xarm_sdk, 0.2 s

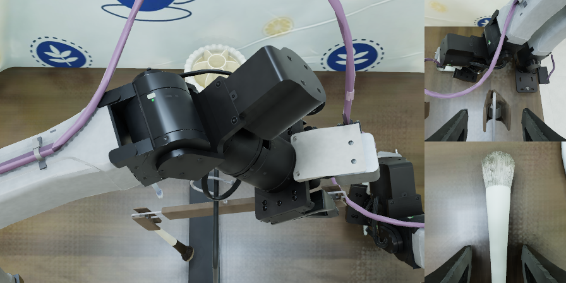R 237 -299 14, 57 -9 -81, -14 -99 1, 40. L 115 -136 330, -3 -72 -69, -100 1 3, 44. Camera -83 -8 808, 48 1 -88, 2 -100 0
right.set_servo_cartesian([237.1, -298.7, 14.0, 179.4, -35.4, -7.9])
right.set_gripper_position(382)
left.set_servo_cartesian([115.3, -136.4, 330.2, 177.6, -46.3, -88.8])
left.set_gripper_position(413)

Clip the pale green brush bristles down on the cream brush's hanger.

right.set_servo_cartesian([236.1, -298.5, 13.0, 179.5, -35.2, -7.9])
right.set_gripper_position(0)
left.set_gripper_position(308)
